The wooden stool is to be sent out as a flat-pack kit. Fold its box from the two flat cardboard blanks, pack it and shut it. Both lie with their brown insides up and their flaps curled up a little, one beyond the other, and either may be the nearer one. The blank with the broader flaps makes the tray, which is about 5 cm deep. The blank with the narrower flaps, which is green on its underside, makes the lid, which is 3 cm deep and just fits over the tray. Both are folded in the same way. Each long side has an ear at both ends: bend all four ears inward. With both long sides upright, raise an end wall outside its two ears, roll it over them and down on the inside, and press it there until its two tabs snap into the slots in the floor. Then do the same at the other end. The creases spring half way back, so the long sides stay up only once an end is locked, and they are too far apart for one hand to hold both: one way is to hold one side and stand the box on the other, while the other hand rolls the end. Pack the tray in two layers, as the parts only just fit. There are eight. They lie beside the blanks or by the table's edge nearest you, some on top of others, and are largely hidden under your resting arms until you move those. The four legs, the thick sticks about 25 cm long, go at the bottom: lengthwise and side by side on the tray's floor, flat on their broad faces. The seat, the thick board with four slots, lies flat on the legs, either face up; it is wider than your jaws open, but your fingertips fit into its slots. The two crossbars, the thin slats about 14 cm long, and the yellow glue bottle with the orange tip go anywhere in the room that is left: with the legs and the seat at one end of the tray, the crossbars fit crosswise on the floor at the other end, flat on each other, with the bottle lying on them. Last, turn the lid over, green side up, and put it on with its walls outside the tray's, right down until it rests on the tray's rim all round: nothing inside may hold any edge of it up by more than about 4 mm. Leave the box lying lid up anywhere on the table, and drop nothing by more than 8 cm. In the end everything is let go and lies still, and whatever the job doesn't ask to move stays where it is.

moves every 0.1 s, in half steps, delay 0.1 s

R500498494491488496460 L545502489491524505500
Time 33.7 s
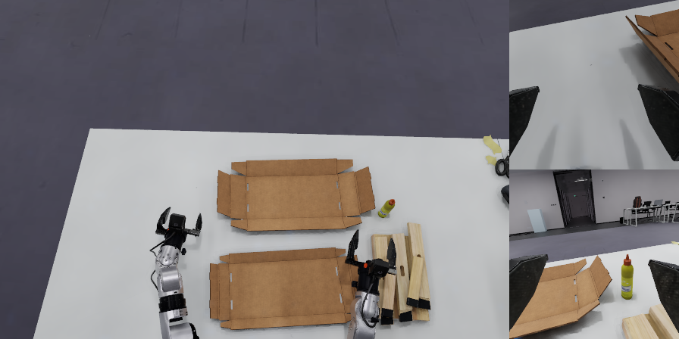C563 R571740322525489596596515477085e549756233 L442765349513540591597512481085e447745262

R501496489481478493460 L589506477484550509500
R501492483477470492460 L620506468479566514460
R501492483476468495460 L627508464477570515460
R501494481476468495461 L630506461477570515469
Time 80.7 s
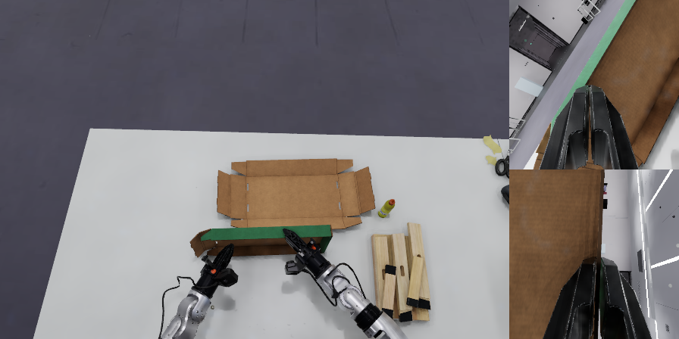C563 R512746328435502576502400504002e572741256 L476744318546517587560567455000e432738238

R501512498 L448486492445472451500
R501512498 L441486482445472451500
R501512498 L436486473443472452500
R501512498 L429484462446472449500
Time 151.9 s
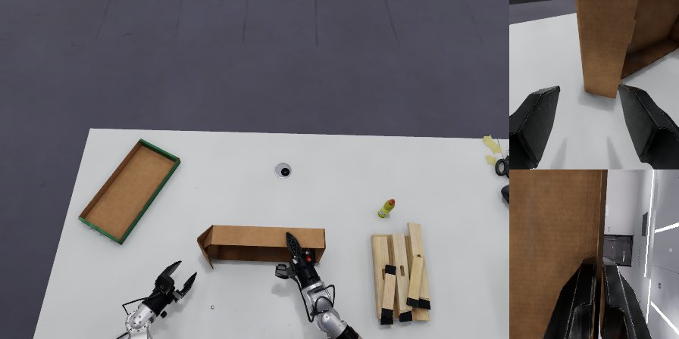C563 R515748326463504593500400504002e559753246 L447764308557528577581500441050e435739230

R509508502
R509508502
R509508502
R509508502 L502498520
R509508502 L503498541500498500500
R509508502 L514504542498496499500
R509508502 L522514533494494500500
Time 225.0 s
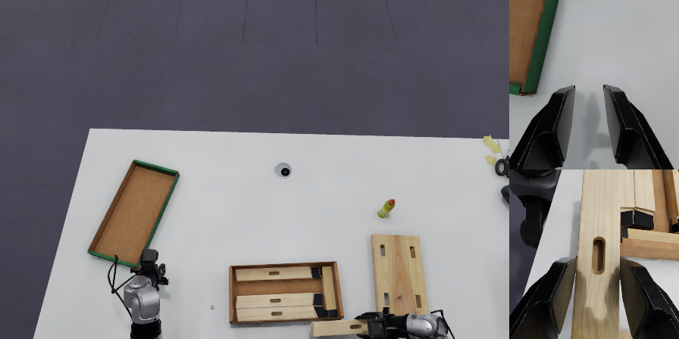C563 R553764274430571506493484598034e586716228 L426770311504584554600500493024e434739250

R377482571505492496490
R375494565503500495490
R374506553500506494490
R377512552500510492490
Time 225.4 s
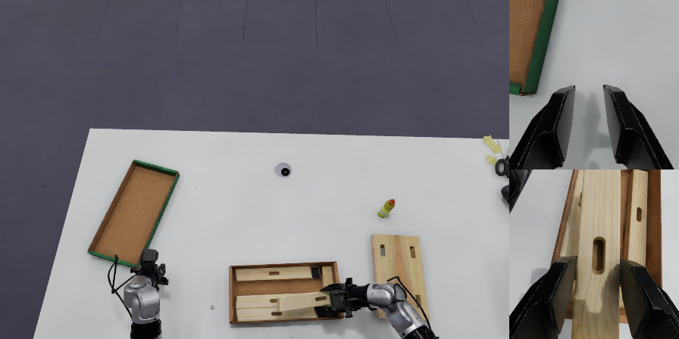C563 R529760289430571509490478597034e584722245 L426770311504584554600500493024e434739250

R379518551501516489490
R382518554505520488490
R431514534505514490490
R480510516504508491490
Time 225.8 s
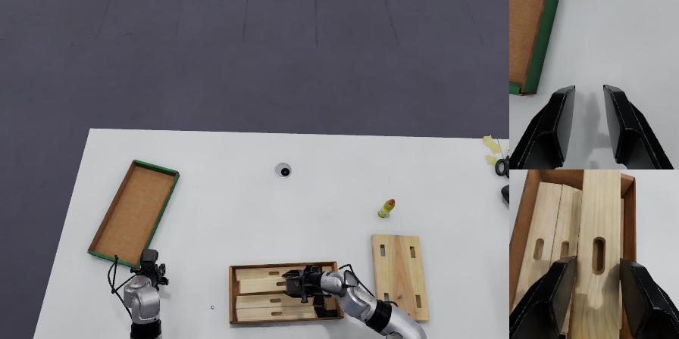C563 R508762297434573515497478597034e576731261 L426770311504584554600500493024e434739250

R505500509505504495490
R496488507506500500490
R492484509507498502490
R492484509507498502490
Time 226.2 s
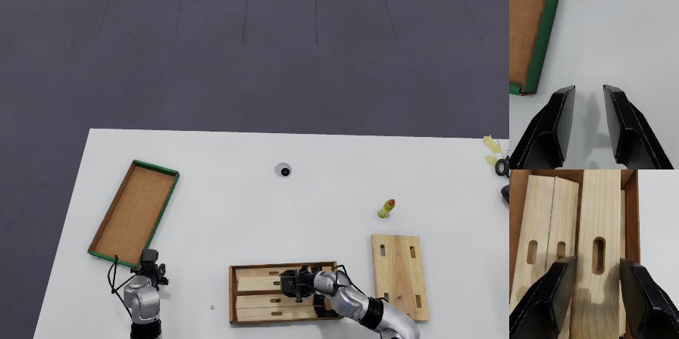C563 R509764297437576516499479598034e574733264 L426770311504584554600500493024e434739250

R494486508507498502490
R497490505
R497492505
R499496502
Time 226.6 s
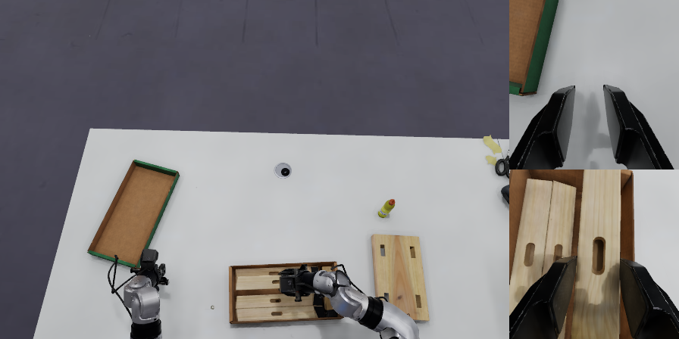C563 R509763298436575517498476597034e574732264 L426770311504584554600500493024e434739250

hold
hold
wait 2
R502524499
R504548499504500501490
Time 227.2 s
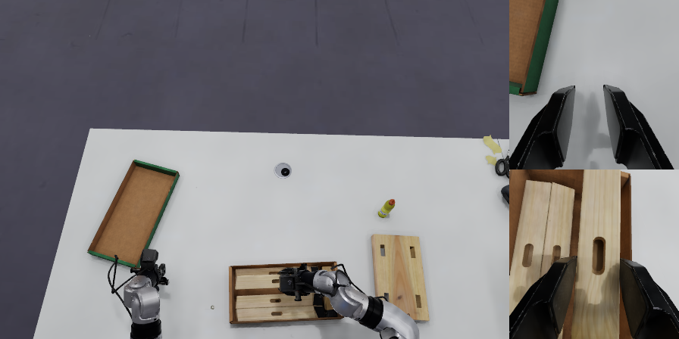C563 R508763298435574518498475597034e573733264 L426770311504584554600500493024e434739250

R491554498
R477544498
R480536497
R497538497
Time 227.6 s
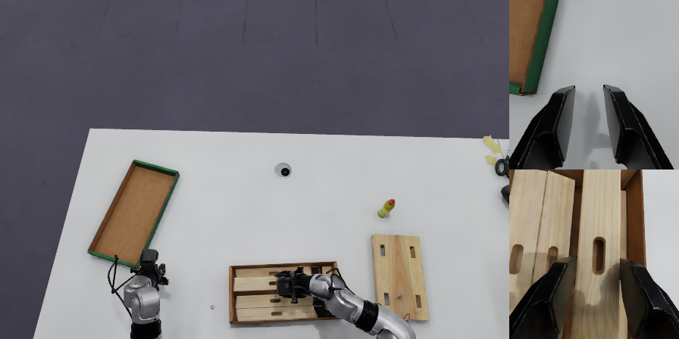C563 R506771298435573519499473596034e572736262 L426770311504584554600500493024e434739250

R503532495
R502526493
R499516490
R498512486
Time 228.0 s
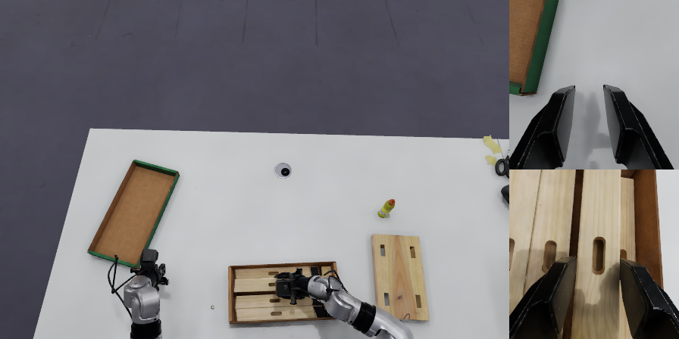C563 R506775298435574520499473596034e572738261 L426770311504584554600500493024e434739250

R498508484496498499490
R498506480494498500490
R498506484481498499490
R499508488471500500490
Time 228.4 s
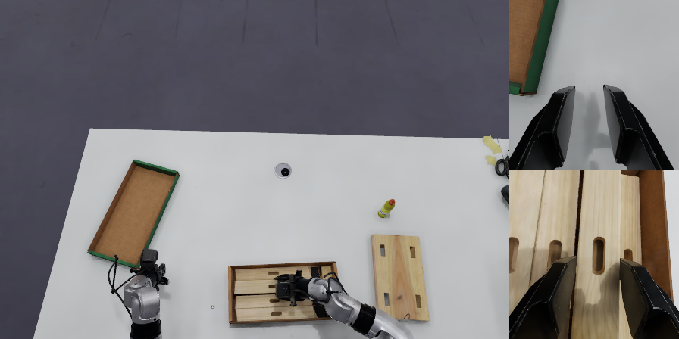C563 R506775296436574517498475597034e572738261 L426770311504584554600500493024e434739250

R499510498465500500490
R502512501463502500490
R502514501469502501490
R502514501477502500490
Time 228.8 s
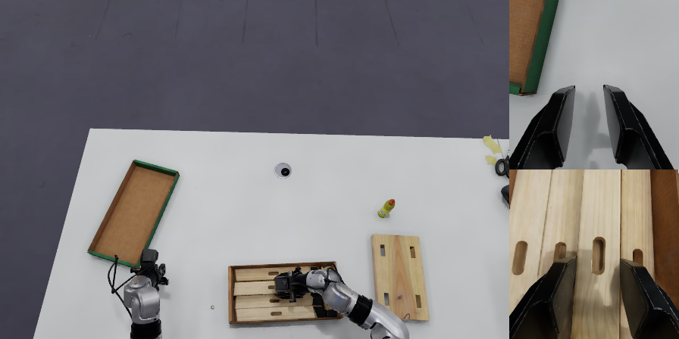C563 R506777296436577503498494600034e569737264 L426770311504584554600500493024e434739250

R500510500487500499490
R498504499
R498502494496498501514
R498502494498498501509
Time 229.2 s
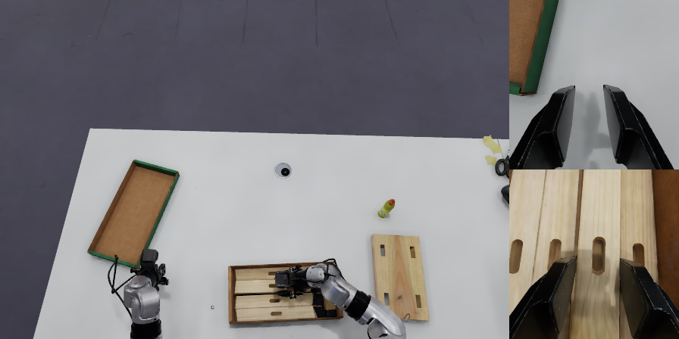C563 R507778297436577501499498600034e568738266 L426770311504584554600500493024e434739250

R498502494498498501507
R500504494
R500502494
hold
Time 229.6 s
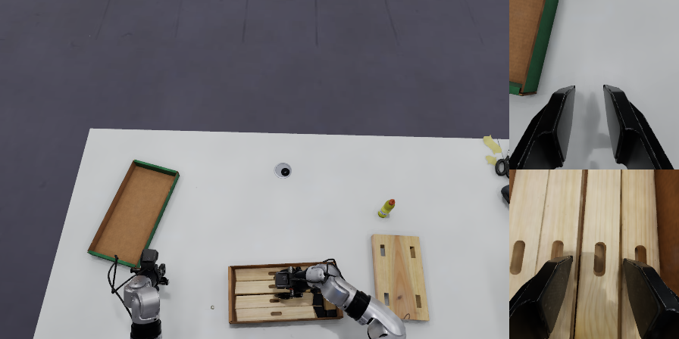C563 R506778297435576500498499600042e568737266 L426770311504584554600500493024e434739250

R500474500
R500446500
R498424501
R498420499
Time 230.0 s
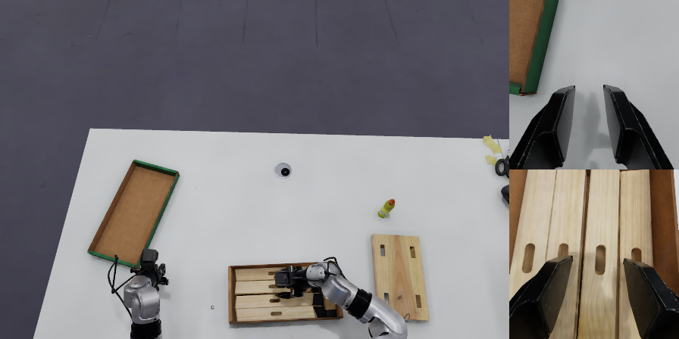C563 R506771297436577499498499600042e570736265 L426770311504584554600500493024e434739250

R551454504498526515500
R605488512498550530500
R638496510500568529539
R635474513506572521539
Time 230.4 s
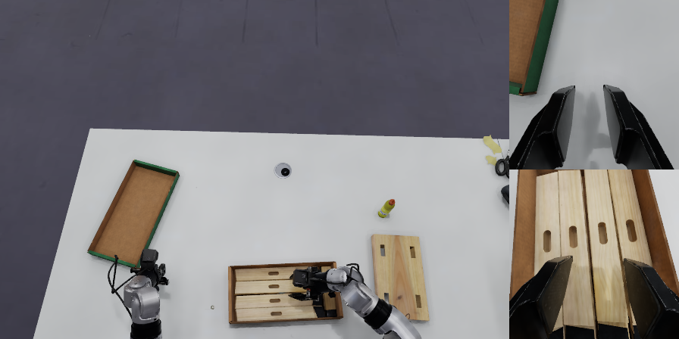C563 R522770295430571512523507597056e577733253 L426770311504584554600500493024e434739250

R637470507502576506525
R637472500497576497507
R638478494490576488500
R639484491487578485500
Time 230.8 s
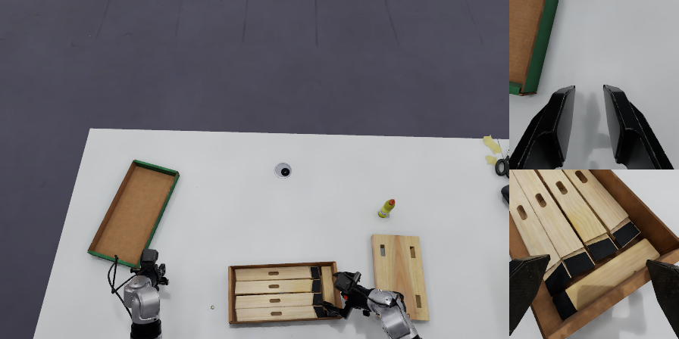C563 R547768293443572539565511575081e583729234 L426770311504584554600500493024e434739250

R639488485482578482500
R640492481480578481500
R640498473476578480500
R643504468472580481500
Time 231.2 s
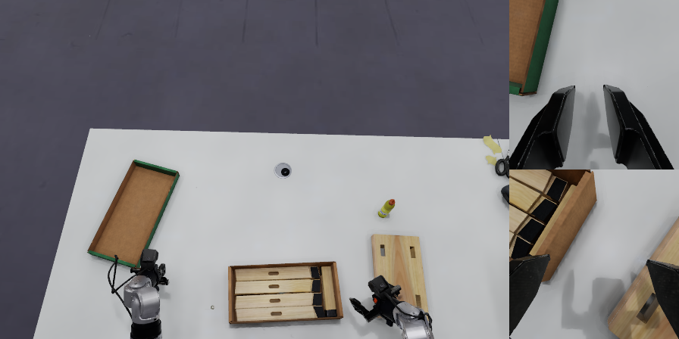C563 R570766291473582550593509537081e583727228 L426770311504584554600500493024e434739250

R639508462470578482500
R635508462470578482500
R588508466478552490500
R540508474486524496500
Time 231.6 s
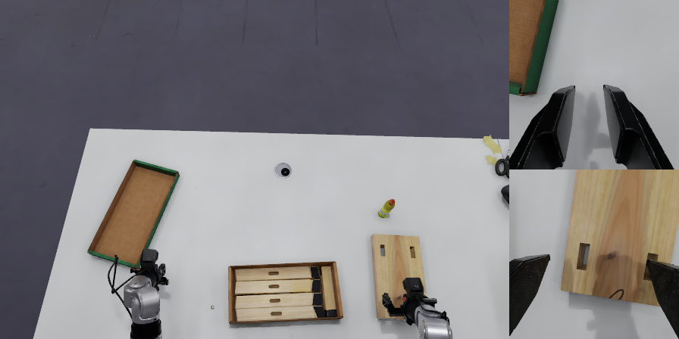C563 R591767287501590543600501494081e583728230 L426770311504584554600500493024e434739250

R515504485493506498500
R510500491
R510500491
R508502491
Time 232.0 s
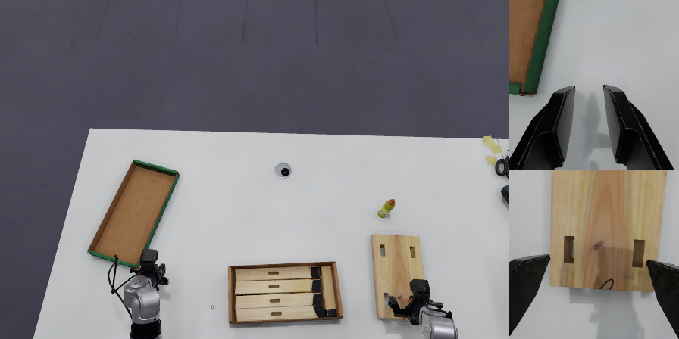C563 R593768285502591541600501492081e583728231 L426770311504584554600500493024e434739250

R505500496
R504498499
hold
hold
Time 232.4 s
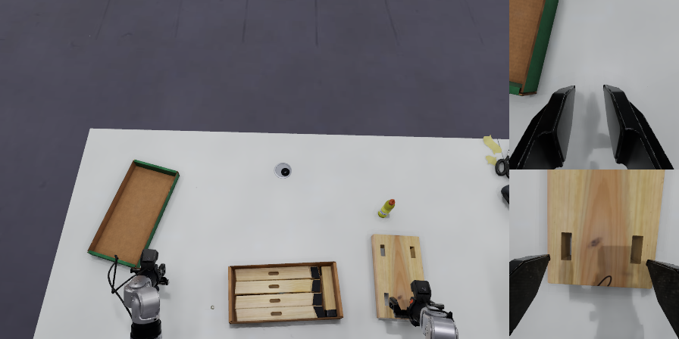C563 R593768285503592540600501492081e584728230 L426770311504584554600500493024e434739250

hold
hold
R505528509
R505556519500498500500
R505560517
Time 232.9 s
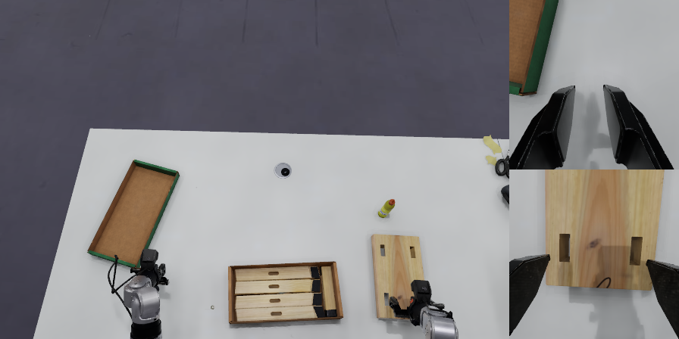C563 R594771286503592540600501491081e583728231 L426770311504584554600500493024e434739250

R501548510
R498532507
R498528507e500498500
R497518505502498499492e502494499
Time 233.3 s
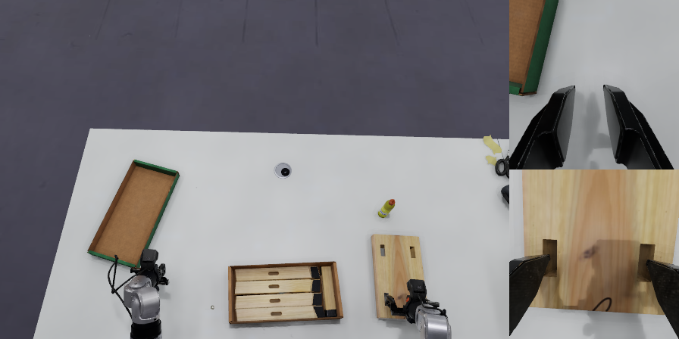C563 R595778288503592540600500492081e583729231 L426770311504584554600500493024e434739250

R495512504501498502492
R493512504
R495512505
R498514507
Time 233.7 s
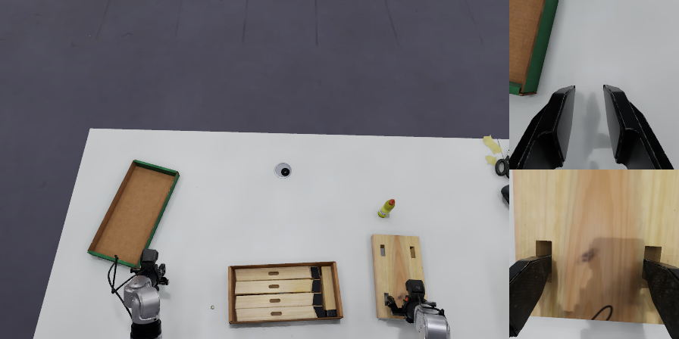C563 R594780288502592540600501492074e583729231 L426770311504584554600500493024e434739250

R498516507
R497514505
R497512505
R497508505
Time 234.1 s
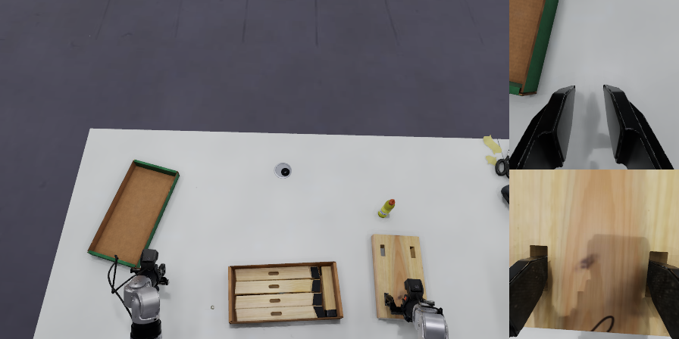C563 R594782288503592540600501492074e583729232 L426770311504584554600500493024e434739250

R497504505
R497504503502500499468
R496502501502500499468
R497502503502500499471
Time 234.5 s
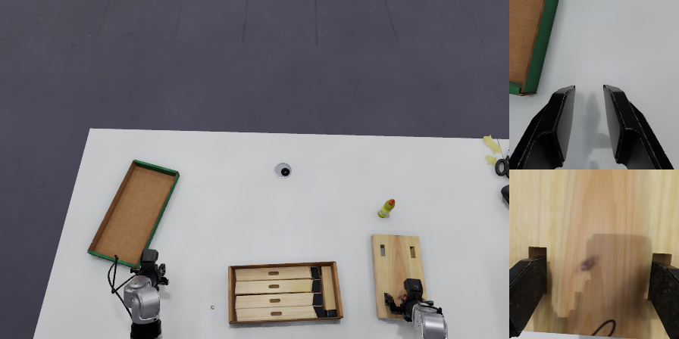C563 R594782289502592540600501492072e583730232 L426770311504584554600500493024e434739250

R496502501500500500471
R496502501500500500471
R496502501
hold
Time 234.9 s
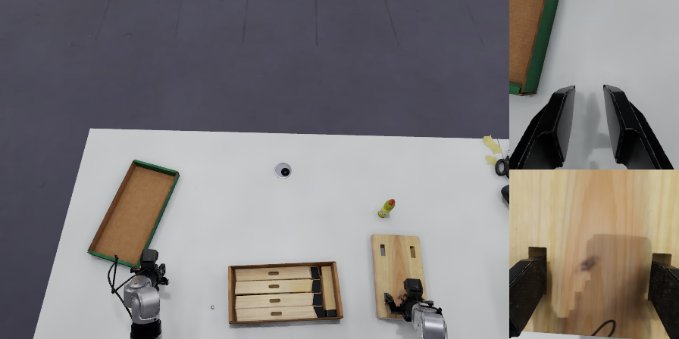C563 R594782289503591540600501492072e582730230 L426770311504584554600500493024e434739250

R498480501518498499490
R499456502535498498490
R476438526535480498490
R454424559531460499490
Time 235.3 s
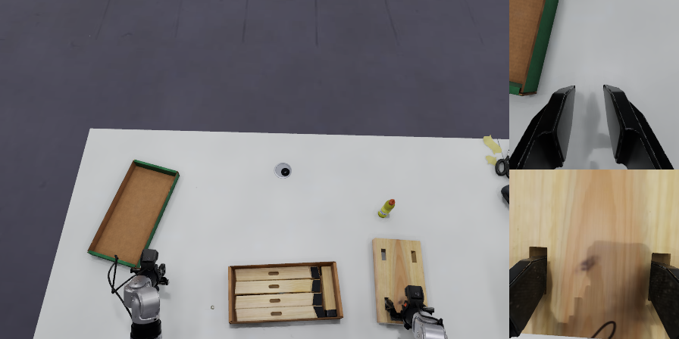C563 R593781285502588547600502493072e582729226 L426770311504584554600500493024e434739250

R440424573529444498490
R435438558520444498490
R432452546514444498490
R429454541512444499490
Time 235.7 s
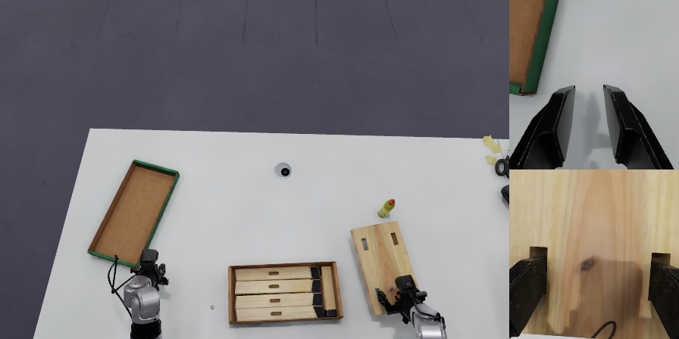C563 R583770295486583554597500525072e584724228 L426770311504584554600500493024e434739250

R429458535513442496490
R427462529512442497490
R426468525512442497490
R425470521512442497490
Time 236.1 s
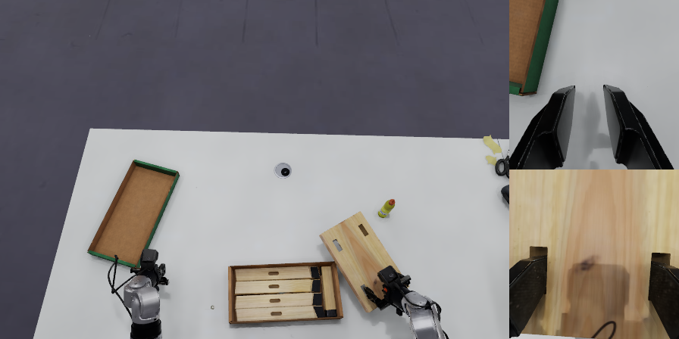C563 R571765300469581550583497555072e586720233 L426770311504584554600500493024e434739250

R423476514509442495490
R423478507509442493490
R420482502509444493490
R418486496509444493490
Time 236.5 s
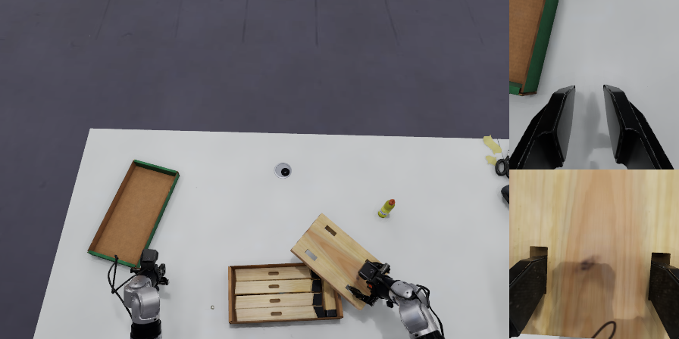C563 R558762301457580541560492579072e587717239 L426770311504584554600500493024e434739250

R412490492509444493490
R411492488508444491490
R405496481508444491490
R402500476508444491490
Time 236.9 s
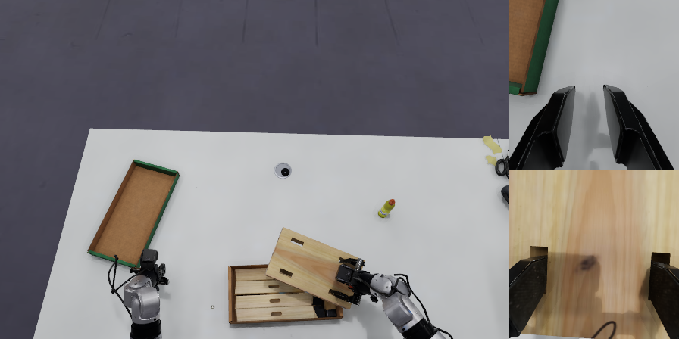C563 R542760300448580529530485594072e586718246 L426770311504584554600500493024e434739250

R396506471508446491490
R393506468509446489490
R431504476506466492490
R473504487503484495490
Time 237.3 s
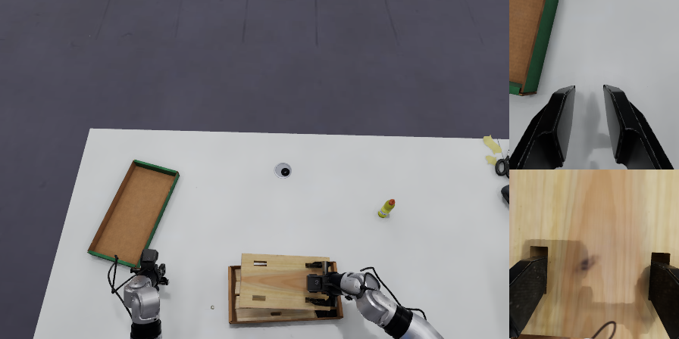C563 R524761295444581516499480598072e583722255 L426770311504584554600500493024e434739250

hold
R497496505
R497494505
R497494505
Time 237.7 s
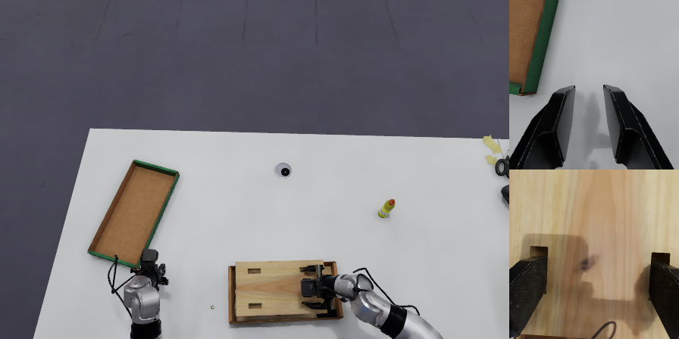C563 R524762294445582516499480598072e582723257 L426770311504584554600500493024e434739250

R499494504
R499496504
R499496504
R499496502
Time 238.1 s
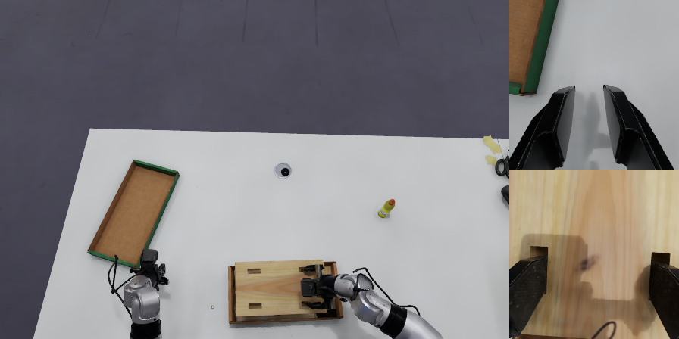C563 R524761294445582516498480598072e582723257 L426770311504584554600500493024e434739250

hold
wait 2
R500518500500502492490
R499538498499502482490
R501546496498502484490
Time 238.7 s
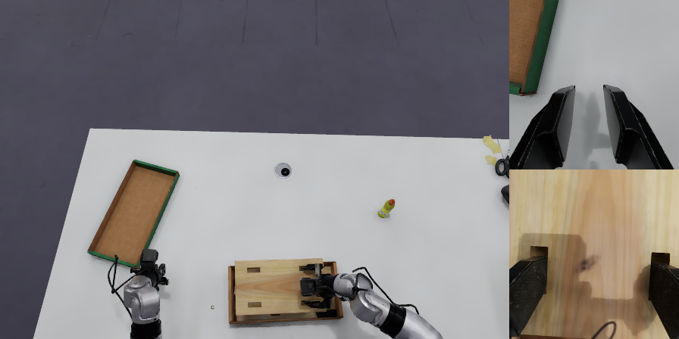C563 R523763295448584517498478598072e582723258 L426770311504584554600500493024e434739250

R504544491495502491490
R502528487
R499516482
R495512483491500498490
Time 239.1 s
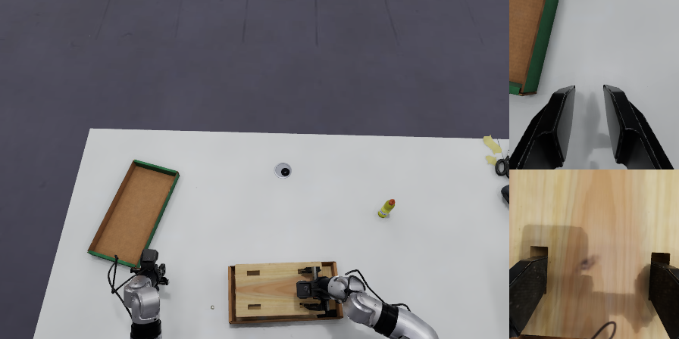C563 R524768294451586517498480598072e580725259 L426770311504584554600500493024e434739250

R494516487483498499490
R495526495470500498490
R495532497462500498490
R491532498470500498490
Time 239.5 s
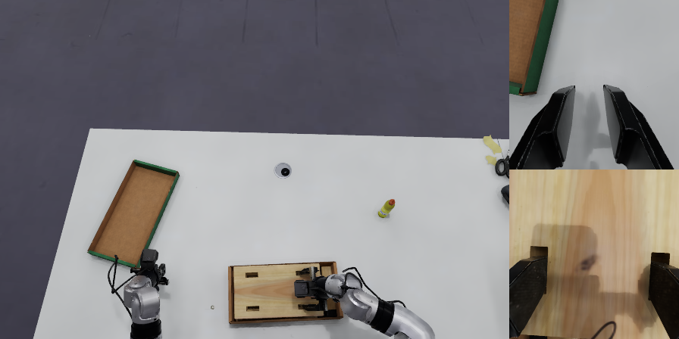C563 R522771293452587506498492600072e578726262 L426770311504584554600500493024e434739250

R493530496480500497490
R495524495489500499490
R497518497
R499512496
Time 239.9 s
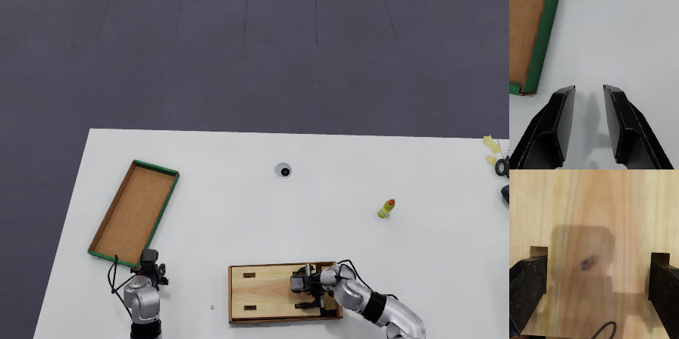C563 R521774294452588499498500600072e576728265 L426770311504584554600500493024e434739250

R498508494
R498506494
R498506494
R498504494498498499514
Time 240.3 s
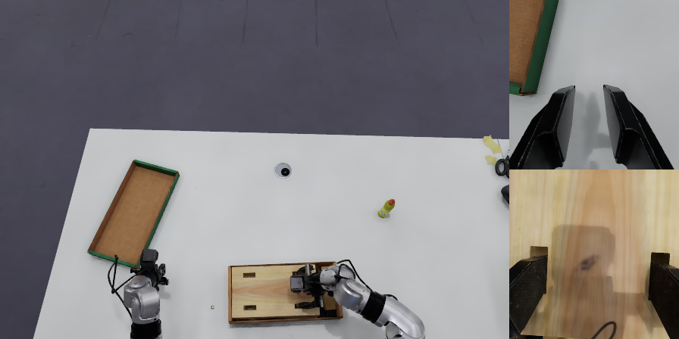C563 R521775294452588499498500600072e575728265 L426770311504584554600500493024e434739250

R498504494498498499505
R501504496
R505506495
R505504496
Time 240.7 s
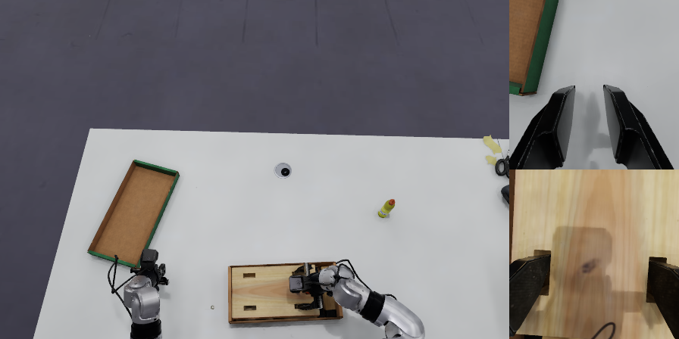C563 R520775293452587499497500600077e575729265 L426770311504584554600500493024e434739250

R503504497
R503504497
R508490498500500500505
R510476499500500500505
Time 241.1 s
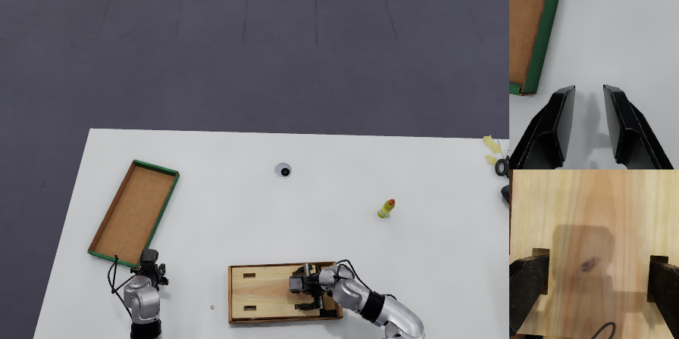C563 R521775293452588498497500600077e576728265 L426770311504584554600500493024e434739250

R515450500
R515432502 Le493492498
R509444502 L480500510501508504500e486480496
R501464502 L464500521504514507500
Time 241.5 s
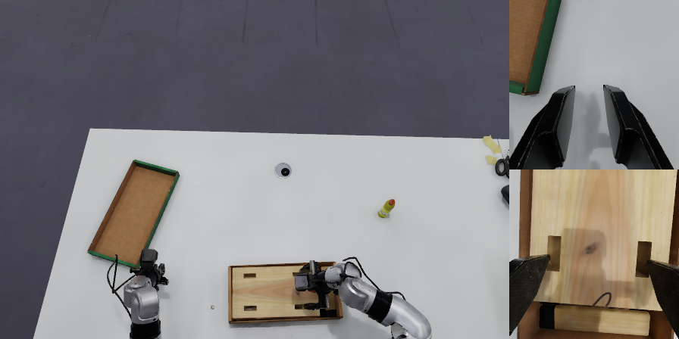C563 R524767293453589498498501600081e578724264 L425770312503584554600501492024e433738250

R524484539510528507500 L449502527506522515500
R552492581520556511500 L449500531509526518500
R578494605525576514475 L444498530504528522500
R587490615529580515475 L444498530498528523500
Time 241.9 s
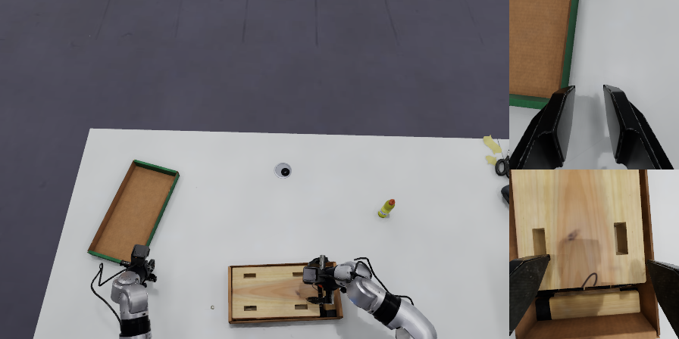C563 R531767302451586516523495597070e580725260 L416770317504582557597511478024e431733250

R599486613531580514486 L461502517497518518500
R607484611531580514500 L480508502496508509500
R613480603531580514500 L493504498
R619480595529580515500 L494500500
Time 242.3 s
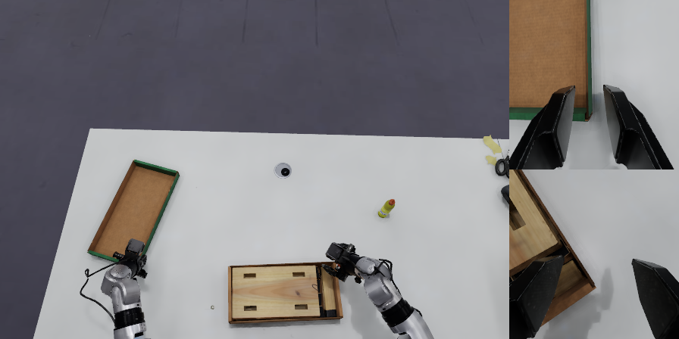C563 R548767320461577551566484574057e580730255 L412770319503583556594517469024e430730253

R623480581529580515500 L494498500
R624482571529580515500 L494496502
R618480556529578515500 L496496501
R611480547530578516500 L496496501
